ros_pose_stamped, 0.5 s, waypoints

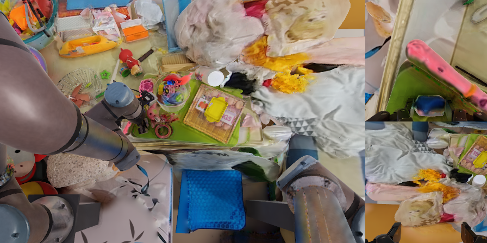R 376 -478 634, 49 -2 -87, -1 100 -2, 87. L 371 168 52, 3 -10 -99, 97 26 0, 50. Camera 80 4 958, 31 0 -95, 0 -100 0
right_pose: {position: {x: 0.3756, y: -0.4781, z: 0.6336}, orientation: {x: -0.009, y: 0.967, z: -0.010, w: 0.256}}
right_gripper: {position: 0.0869}
left_pose: {position: {x: 0.3712, y: 0.1681, z: 0.0523}, orientation: {x: 0.607, y: 0.793, z: -0.031, w: 0.041}}
left_gripper: {position: 0.0499}

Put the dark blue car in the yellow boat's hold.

right_gripper: {position: 0.0876}
left_pose: {position: {x: 0.3853, y: 0.1883, z: 0.1262}, orientation: {x: 0.607, y: 0.793, z: -0.031, w: 0.040}}
left_gripper: {position: 0.0094}
